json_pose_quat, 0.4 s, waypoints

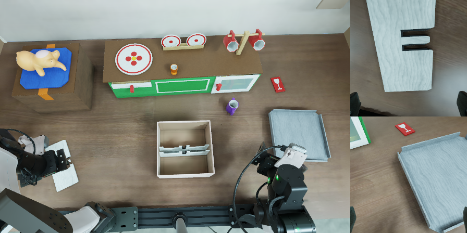R 188 -306 119, 79 -35 -50, -42 -91 -3, 94. L 158 422 82, -2 0 -100, 37 -93 0, 89. Camera 68 28 791, 35 -1 -94, -3 -100 0
{"right": {"position": [0.188, -0.306, 0.119], "rotation": [0.096, 0.844, -0.195, 0.490], "gripper": 0.094}, "left": {"position": [0.158, 0.422, 0.082], "rotation": [0.000, 0.982, 0.187, -0.011], "gripper": 0.089}}

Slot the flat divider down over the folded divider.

{"left": {"position": [0.153, 0.424, 0.014], "rotation": [0.004, 0.978, 0.210, -0.003], "gripper": 0.090}}
